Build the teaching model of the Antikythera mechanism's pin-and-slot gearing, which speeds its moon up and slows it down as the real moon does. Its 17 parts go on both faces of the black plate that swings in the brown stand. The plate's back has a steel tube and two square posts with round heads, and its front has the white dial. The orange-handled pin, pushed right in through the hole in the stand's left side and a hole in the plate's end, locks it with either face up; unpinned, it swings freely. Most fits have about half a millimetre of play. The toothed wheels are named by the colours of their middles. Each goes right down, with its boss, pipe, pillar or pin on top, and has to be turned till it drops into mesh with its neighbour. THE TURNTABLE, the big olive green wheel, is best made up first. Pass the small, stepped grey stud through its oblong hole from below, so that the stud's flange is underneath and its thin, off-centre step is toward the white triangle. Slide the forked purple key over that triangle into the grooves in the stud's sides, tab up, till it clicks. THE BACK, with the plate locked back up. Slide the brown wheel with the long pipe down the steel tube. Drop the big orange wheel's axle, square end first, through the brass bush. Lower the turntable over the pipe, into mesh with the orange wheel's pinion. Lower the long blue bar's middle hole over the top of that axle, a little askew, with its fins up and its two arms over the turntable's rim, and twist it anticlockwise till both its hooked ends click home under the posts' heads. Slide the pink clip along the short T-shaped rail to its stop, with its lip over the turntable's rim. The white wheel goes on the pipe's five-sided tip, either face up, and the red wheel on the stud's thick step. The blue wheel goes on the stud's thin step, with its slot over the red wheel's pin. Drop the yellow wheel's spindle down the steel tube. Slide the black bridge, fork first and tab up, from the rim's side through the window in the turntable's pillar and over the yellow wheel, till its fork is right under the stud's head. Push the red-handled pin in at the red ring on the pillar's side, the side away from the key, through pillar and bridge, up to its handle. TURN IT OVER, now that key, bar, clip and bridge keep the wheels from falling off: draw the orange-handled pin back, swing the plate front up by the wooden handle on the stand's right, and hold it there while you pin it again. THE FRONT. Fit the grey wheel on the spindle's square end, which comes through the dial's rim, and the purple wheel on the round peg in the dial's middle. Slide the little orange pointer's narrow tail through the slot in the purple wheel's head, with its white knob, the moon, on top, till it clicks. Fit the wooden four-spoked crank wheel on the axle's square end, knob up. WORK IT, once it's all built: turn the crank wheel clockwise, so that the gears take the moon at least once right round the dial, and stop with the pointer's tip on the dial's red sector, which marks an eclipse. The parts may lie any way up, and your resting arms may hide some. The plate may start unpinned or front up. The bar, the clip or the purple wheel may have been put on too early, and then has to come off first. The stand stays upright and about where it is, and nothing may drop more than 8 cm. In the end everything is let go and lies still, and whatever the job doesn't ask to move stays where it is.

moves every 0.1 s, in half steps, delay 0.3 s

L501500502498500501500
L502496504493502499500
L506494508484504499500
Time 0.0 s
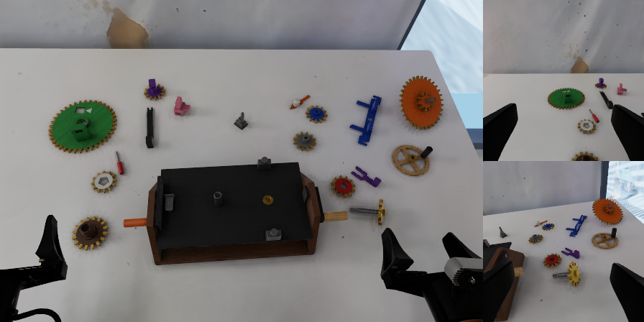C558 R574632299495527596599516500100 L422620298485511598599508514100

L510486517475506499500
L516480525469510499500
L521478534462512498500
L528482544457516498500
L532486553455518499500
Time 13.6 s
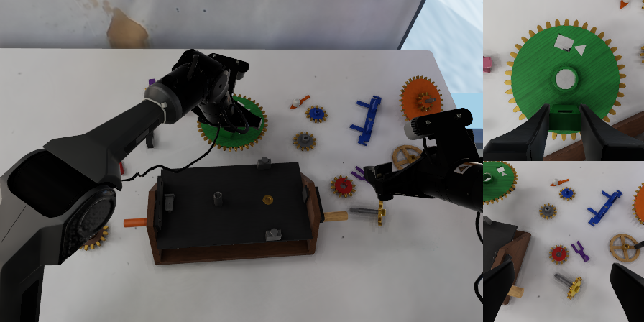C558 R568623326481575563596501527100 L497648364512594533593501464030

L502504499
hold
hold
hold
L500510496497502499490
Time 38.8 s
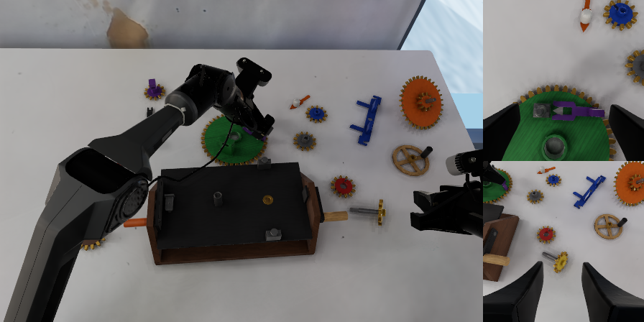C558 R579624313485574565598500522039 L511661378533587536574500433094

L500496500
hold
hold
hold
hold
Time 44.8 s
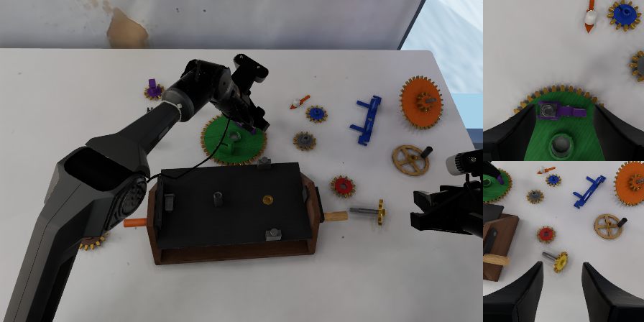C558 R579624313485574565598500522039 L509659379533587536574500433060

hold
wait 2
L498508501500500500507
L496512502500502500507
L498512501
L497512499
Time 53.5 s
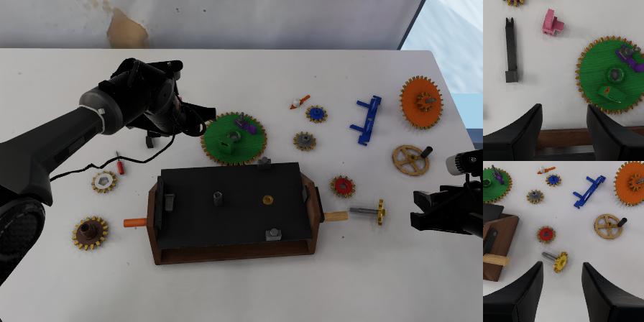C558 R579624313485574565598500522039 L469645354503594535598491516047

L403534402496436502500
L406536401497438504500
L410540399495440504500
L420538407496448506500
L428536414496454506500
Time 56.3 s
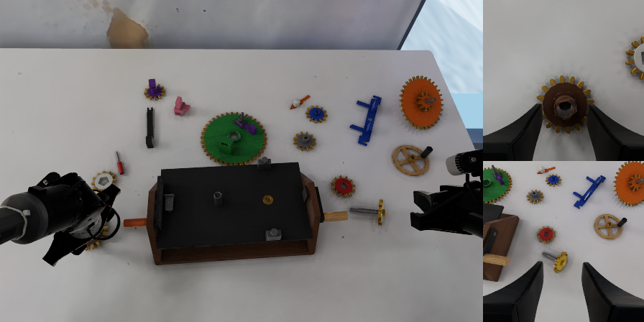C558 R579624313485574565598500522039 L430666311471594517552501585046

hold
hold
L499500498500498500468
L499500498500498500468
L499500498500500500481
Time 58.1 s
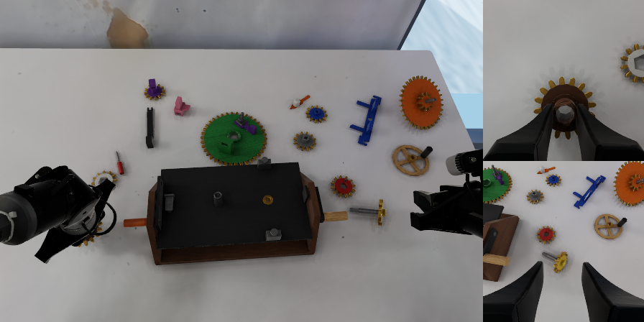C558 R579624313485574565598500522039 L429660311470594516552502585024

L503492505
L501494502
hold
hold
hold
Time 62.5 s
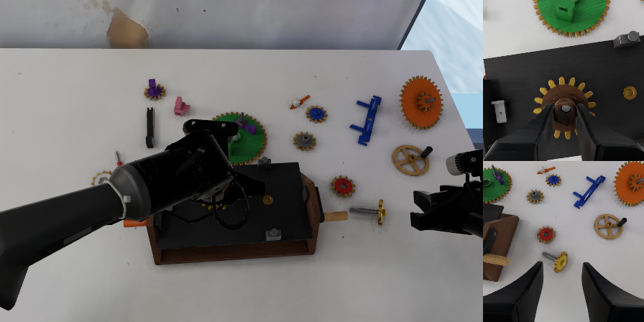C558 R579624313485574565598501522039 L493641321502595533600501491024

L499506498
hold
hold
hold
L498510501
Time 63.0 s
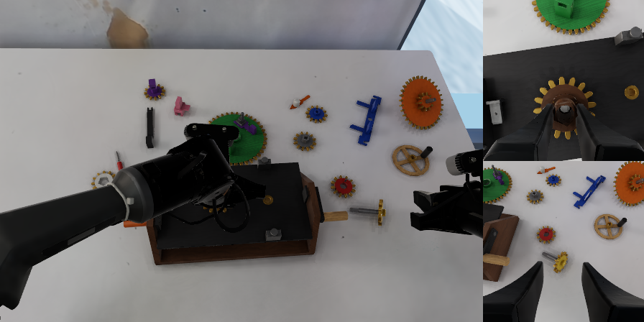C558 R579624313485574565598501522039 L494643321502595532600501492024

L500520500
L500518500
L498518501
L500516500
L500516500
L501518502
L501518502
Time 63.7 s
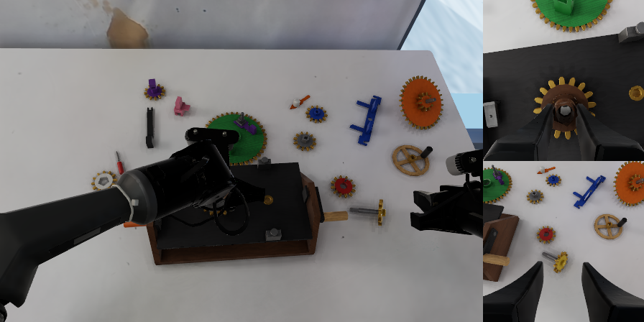C558 R579624313485574565598501522039 L494646321502595532600501491024

L501518502
L501512502
L501504502
hold
hold
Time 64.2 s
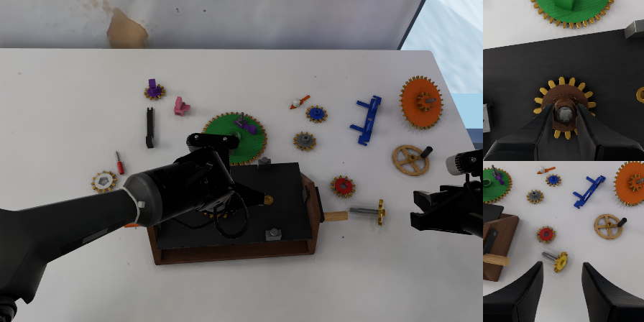C558 R579624313485574565598501522039 L494650321502595532600501492024

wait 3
L500502500498500501514
L500502500498500501513
L500502500498500501509
hold
hold
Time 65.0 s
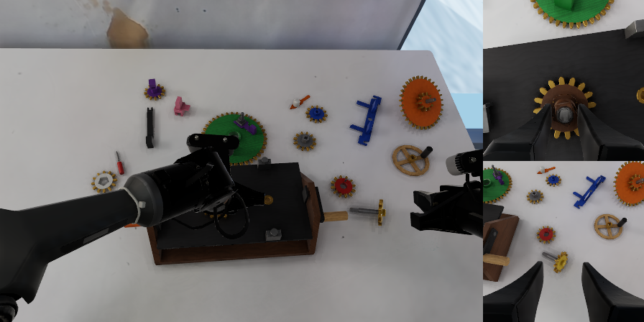C558 R579624313485574565598501522039 L494650321501595532600501492035

hold
L499480498
L498466496
L498454492502500499500
L497446488
L498460492
L501476493
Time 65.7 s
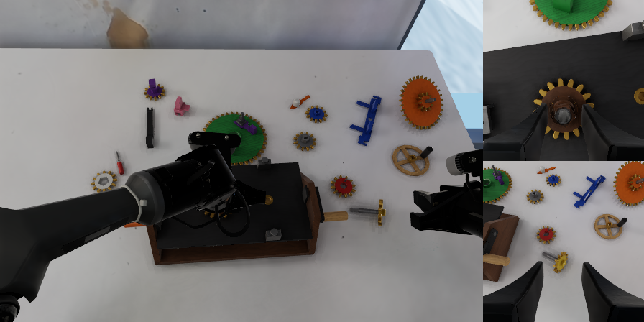C558 R579624313485574565598501522039 L494646321501595532600501492036

L501488493
L503492492
L504492494
L503492496
L501494497
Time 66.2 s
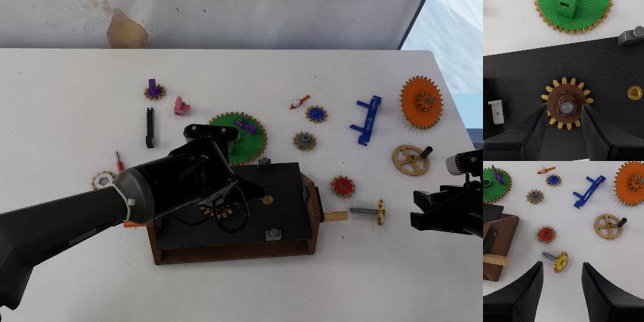C558 R579624313485574565598501522039 L493643321501594533600502492036

hold
hold
hold
hold
hold
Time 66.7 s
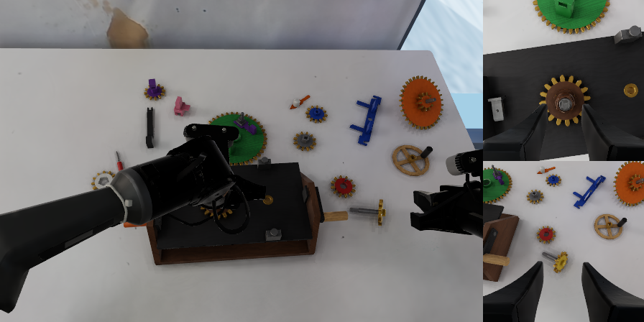C558 R579624313485574565598501522039 L493642320501595532600501492036

R526494532495520509493 L453492509496502497500
R552488564491538518493 L407482520491502495500
R574484591491554522500 L373478523490504494500
R581484601491558522500 L365480520491506491500
R579492606493560523500 L371482508495508489500
R578496607495558522500 L379480502501508488500
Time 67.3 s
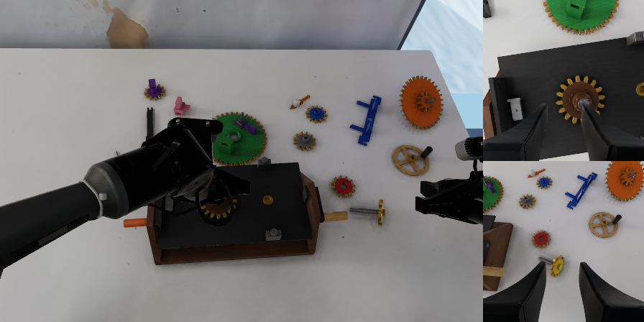C558 R585623321489576564599509506033 L482639322504596529600499491036

R574504613499558521500 L391480494506508488500
R570510615501556521500 L401480492509508487500
R565516618505556520500 L410482487515506489500
R561522619508554521500 L416484487517506490500
R558528621509552520500 L420484485521504492500
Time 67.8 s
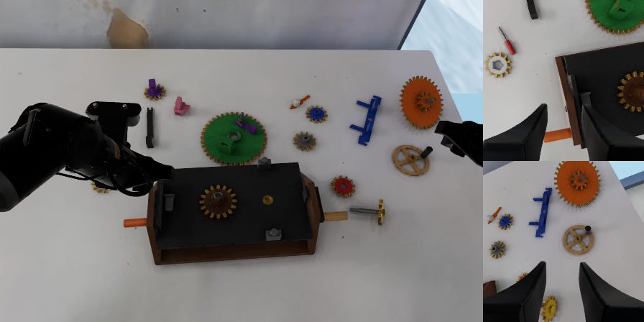C558 R601625343501579561590526465033 L457633322513595528599491486036

R551534622510552522500 L422482484523504493500
R544538616512548521500 L427482482528502498500
R537540611514544520500 L431482482531502501500
R529540599515538517500 L433482481533500504500
R524540593517534516500 L433482481533498509500
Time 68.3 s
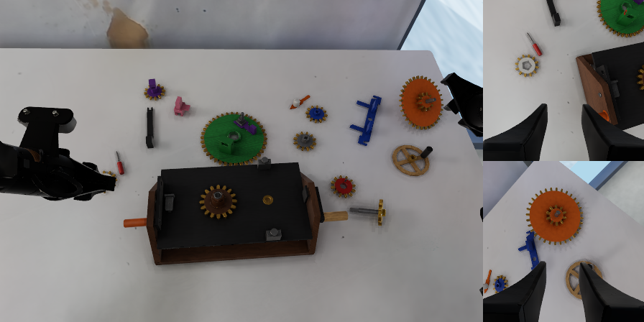C558 R613635369512579561562542433033 L438628317520589542597487481036

R518534580516530515500 L441484484532498511500
R512530572515526513500 L449486486529498510500
R509518556512518507500 L463492491522496509500
R507510543509512505500 L472496493516496506500
R504498527507506501500 L483500497508496503500
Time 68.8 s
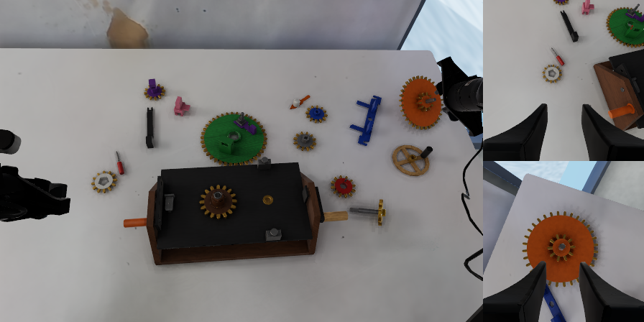C558 R616645384516576562540553425033 L428624313516579559598496479036

R501490517506502499500 L488502499
R501488511505500496500 L494504501
R499488512505498496500 L496506500
R499488512 L496506500
R500488509505498496500 L496506500
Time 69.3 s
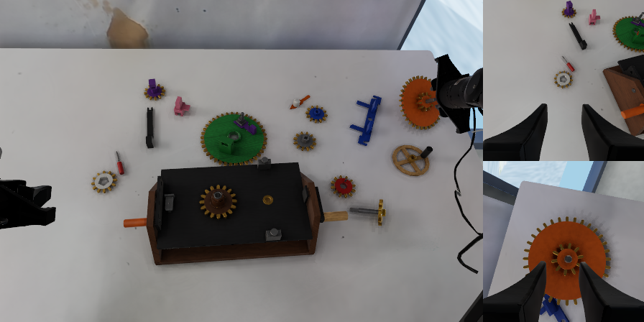C558 R617648388518576563533556424033 L424623313513575565598501479036

R499490507 L498506501
R500494504 L498504501
R501496502
hold
hold
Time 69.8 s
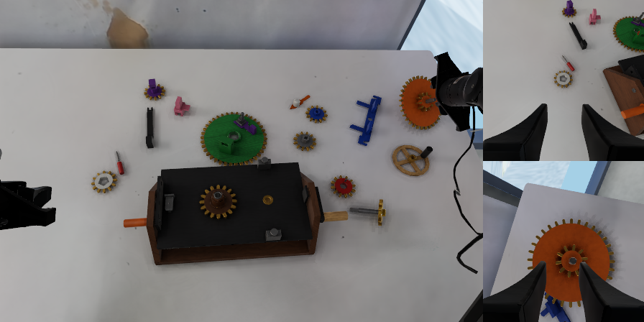C558 R617647389519574565535556425033 L424624312513575565598500480036

hold
R503520505498500501500
R503540512
R505552515
R504554514
R502538510
R502522508
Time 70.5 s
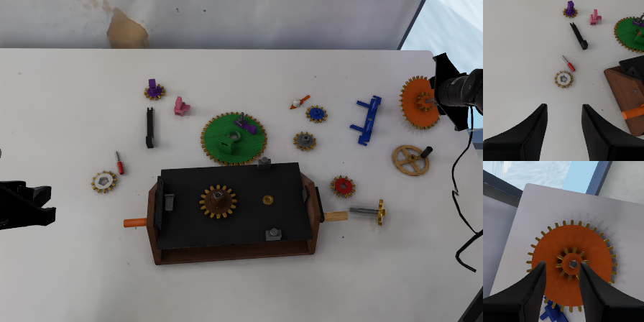C558 R618651391519574564535556425033 L424624313513575565598500480036

R500510504
R499504503
hold
R500504500
R500504500498500501467
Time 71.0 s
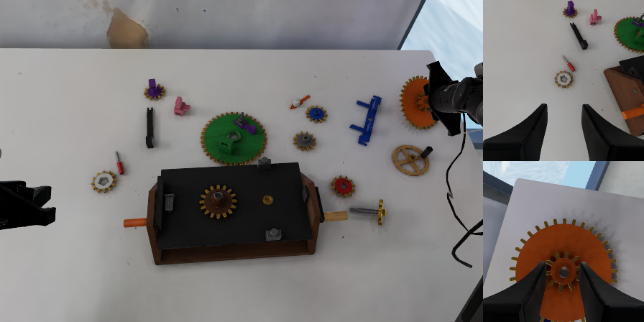C558 R618655392519574564535556425033 L424624313513575565598500480036

R500504500498500501467
R499504498498500501482
R499504498498500501491
R499504498498500501491
R499504498498500501491
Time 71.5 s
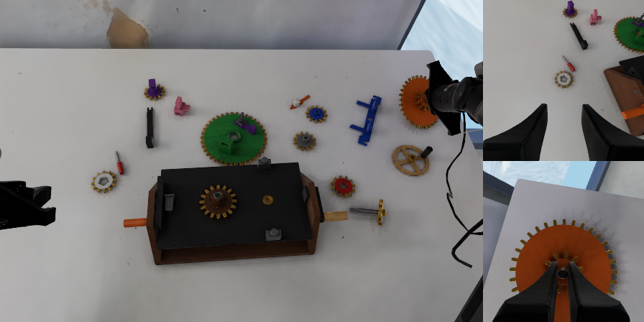C558 R618655392519574564535556425009 L424624313513575565598500480036

R499486498
R498468496
R498452496
R499438498
R502440504
R504444509510500498491
R505452511510500498491
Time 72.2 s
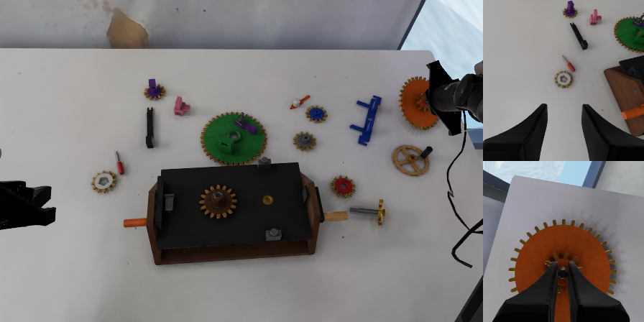C558 R618655391517578560534553422009 L424624313513575565598500480036

R504458509510500498491
R504458509510500498491
R504458509510500498491
R504464509510500498491
R503474507506502499491
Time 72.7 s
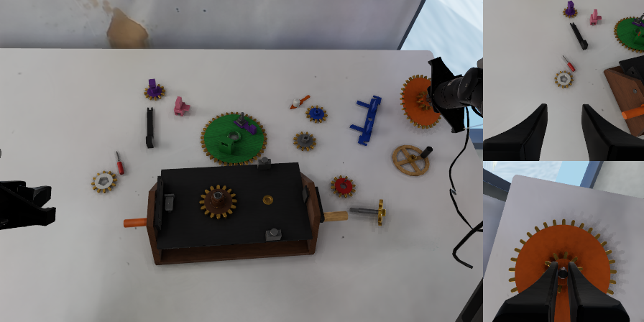C558 R617652391517578560535553422009 L424624313513575565598500480036

R504488505
R504496503
hold
hold
hold
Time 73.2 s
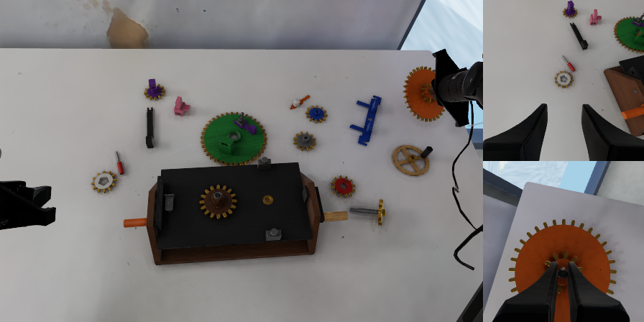C558 R618648392518576563535555424009 L424624313513575565598500480036

R454490496497484493491
R405480492494466487491
R368476483491452482491
R346478478488444479491
R345484467486442480491
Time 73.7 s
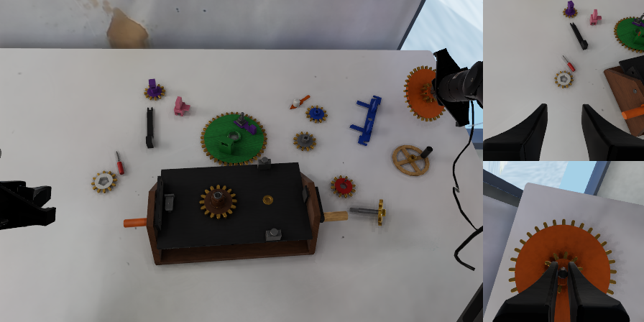C558 R615646391517575564539554426009 L424624313513575565598500480036

R351488458486444480491
R357490446486444480491
R361490440486442480491
R362492433487440477491
R364494428489440477491
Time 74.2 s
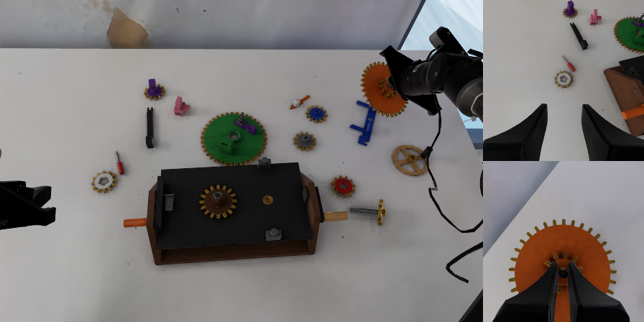C558 R583638387502576564572544446009 L424624313513575565598500480036

R368496419490440478491
R374496412490438478491
R380498402491438477491
R383500398491436477491
R390502390493436477491
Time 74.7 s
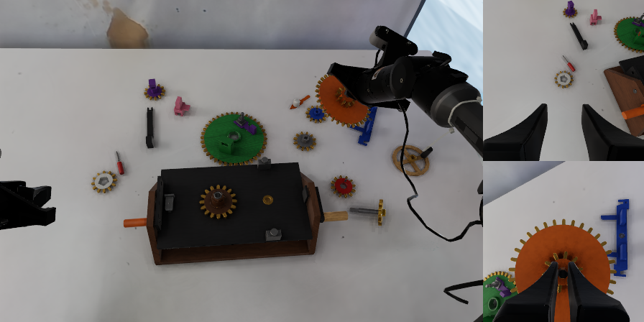C558 R556633374487579560593530480009 L424624313513575565598500480036

R394502384493434477491
R404504377496432478491
R410506372496432478491
R426510376497436479491
R434512381497440479491
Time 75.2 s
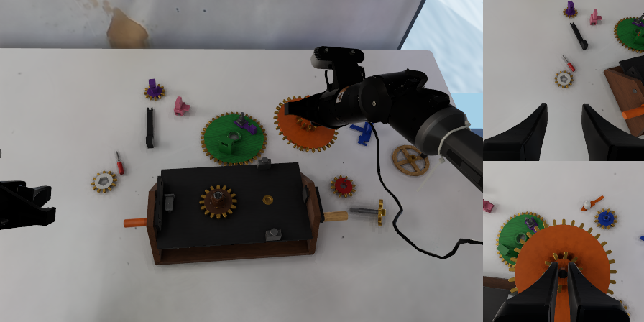C558 R533629353474582551596516523009 L424624313513575565598500480036

R447514388496444482491
R455516391496446482491
R471532416496460486491
R483546442495472489491
R492548464494484492491
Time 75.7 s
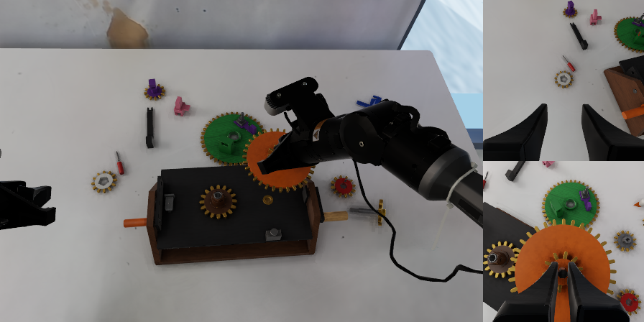C558 R520627332464584541580505560009 L424624313513575565598500480036

R494540478497490495491
R494526487498494496491
R496520491
R498516492
R498518492
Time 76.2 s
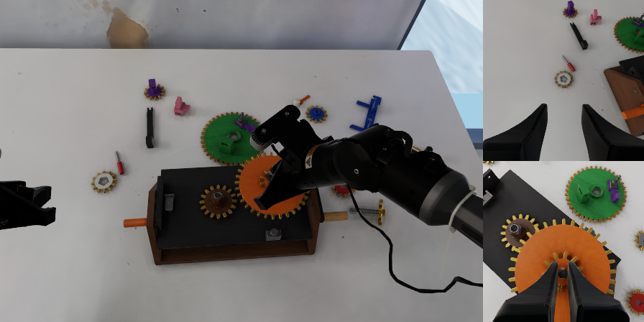C558 R518632325463586536572502569009 L424624313513575565598500480036

R498518492
R499516494
R500512496
R501510497
R499506498
hold
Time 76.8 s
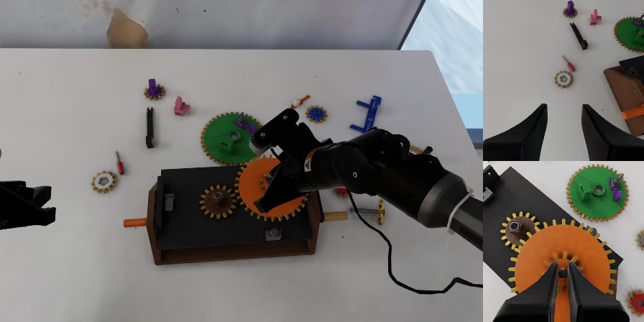C558 R518633324464586535571502570009 L424624313513575565598500480036

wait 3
R498506501
R498510501
R498514501
R497514499
R499514498
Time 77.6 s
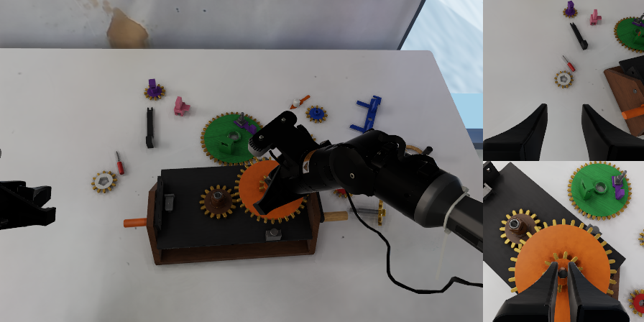C558 R517634324464587535571502570009 L424624313513575565598500480036

R500514500
R500510500
R499506498
hold
hold
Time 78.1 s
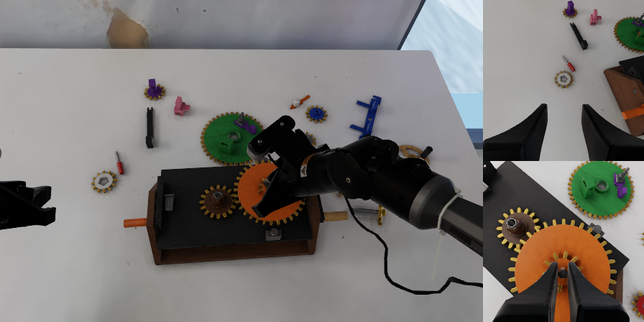C558 R517637324464587535571502570009 L424624313513575565598500480036

hold
R502512499
R500522500
R500528500
R500528500
R500524500
R500516500
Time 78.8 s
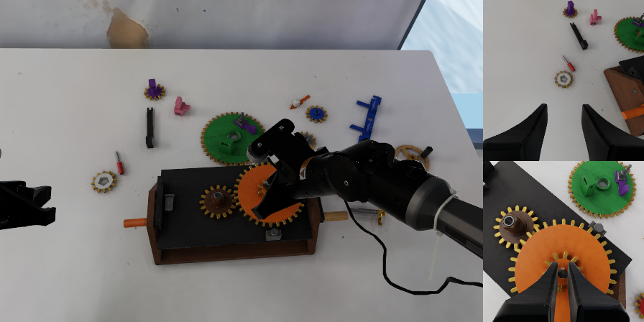C558 R517640324464586535572502570009 L424624313513575565598500480036

R500514500
R500514500
R500516500
R500516500
R500510500
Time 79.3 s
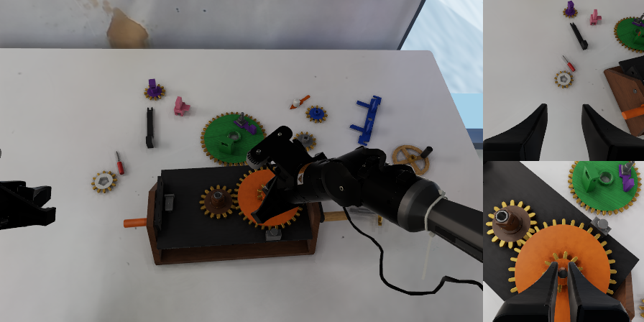C558 R517643324464587535571502570009 L424624313513575565598500480036

R500506500
hold
hold
hold
R499502498499500498514
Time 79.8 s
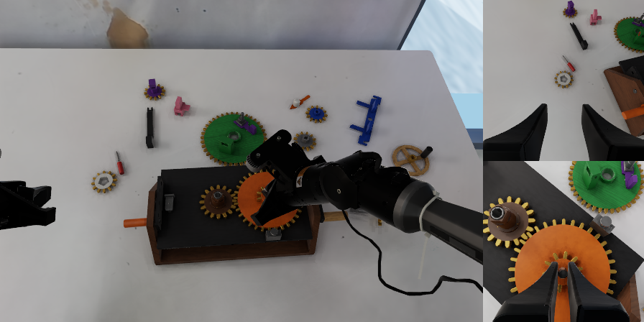C558 R517645324464587535571502570009 L424624313513575565598500480036

R499502498499500498513
R500502500500500500510
hold
hold
R503502496
R506488493
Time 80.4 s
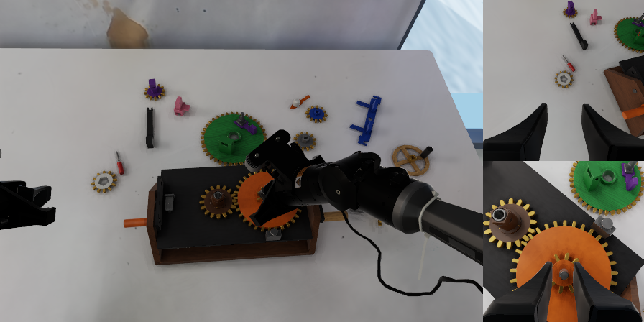C558 R516645324463586535571502570021 L424624313513575565598500480036

R509472491
R510458489
R510448489
R510462493
R509480496
R508492498
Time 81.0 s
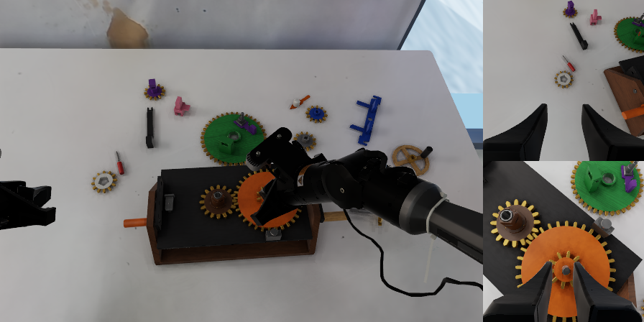C558 R517641323463586534571502571021 L424624313513575565598500480036

R508494498
R508492498
R508492498
R506494499
R503496501
